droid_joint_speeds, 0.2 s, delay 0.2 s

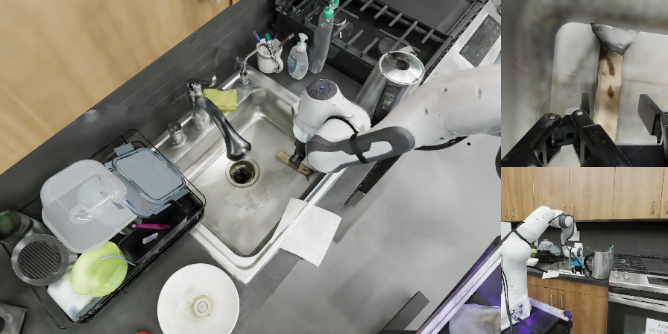R joints -18 43 18 -104 -20 144 -4, 640 -10 57, -1 -1 -100, -27 96 0, 52. Camera 371 430 977, 34 -29 -89, -64 -77 1

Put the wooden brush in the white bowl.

[0.02, 0.06, -0.02, 0.03, -0.01, 0.03, 0.00, 0.41]
